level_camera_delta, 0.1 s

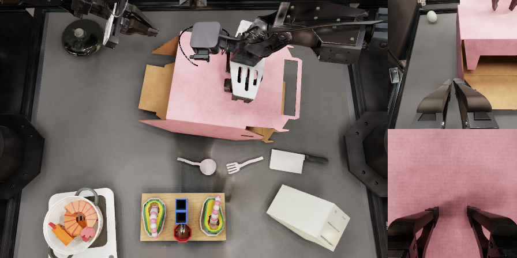R 69 562 248, -26 96 4, 12 -1 99, 38. L -105 610 401, 85 51 -11, -13 1 -99, 0. Camera 698, -1 97 24, 100 1 0

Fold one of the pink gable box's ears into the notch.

R500513503500501497501 L510508503501501499500
